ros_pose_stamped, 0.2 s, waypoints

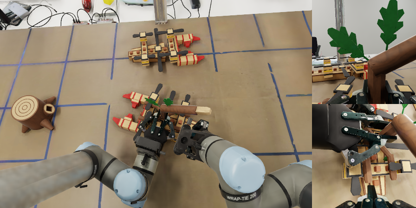R 365 -89 122, 49 23 -84, 84 -38 38, 0. L 455 -5 111, 94 -34 1, -34 -94 0, 25. Camera 181 -18 786, 41 5 -91, -2 -100 -7
right_pose: {position: {x: 0.3654, y: -0.0886, z: 0.1224}, orientation: {x: 0.785, y: 0.553, z: 0.275, w: 0.050}}
right_gripper: {position: 0.0004}
left_pose: {position: {x: 0.4552, y: -0.0050, z: 0.1115}, orientation: {x: 0.693, y: -0.122, z: 0.700, w: 0.122}}
left_gripper: {position: 0.0250}

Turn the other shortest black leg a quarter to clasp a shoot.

right_pose: {position: {x: 0.3729, y: -0.0837, z: 0.0884}, orientation: {x: 0.785, y: 0.551, z: 0.279, w: 0.051}}
right_gripper: {position: 0.0000}
left_pose: {position: {x: 0.4552, y: -0.0050, z: 0.1116}, orientation: {x: 0.693, y: -0.122, z: 0.700, w: 0.121}}
left_gripper: {position: 0.0000}
